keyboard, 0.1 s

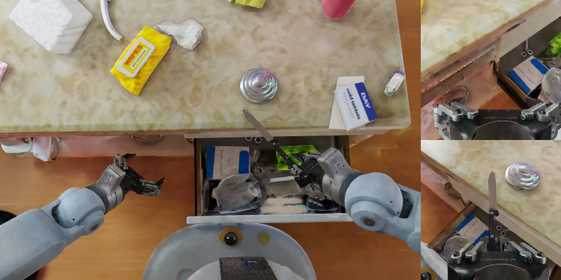R 195 964 159, -32 86 40, 77 -1 64, 20. L -166 1090 158, 36 82 45, 78 -1 -63, 103. Camera 1426, 0 98 21, 100 0 0

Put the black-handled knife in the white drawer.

R> a1 f6 s14 k1 q4 x20
